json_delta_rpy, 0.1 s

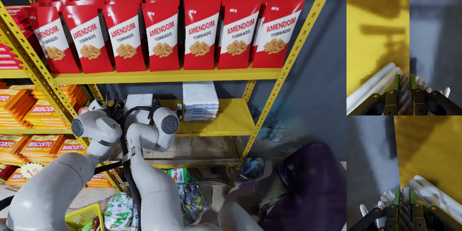R 600 22 75, 81 21 -55, -57 5 -82, 19. L 612 183 77, 77 -32 -55, 57 -5 82, 21. Camera -62 -47 752, 66 -3 -75, -8 -100 -3

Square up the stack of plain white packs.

{"right": {"position": {"x": -0.3, "y": -2.6, "z": 0.4}, "rotation": {"roll": -0.5, "pitch": -0.1, "yaw": -0.5}, "grip": 0.22}, "left": {"position": {"x": 0.1, "y": 2.5, "z": 0.3}, "rotation": {"roll": 0.3, "pitch": 0.1, "yaw": 0.3}, "grip": 0.22}}
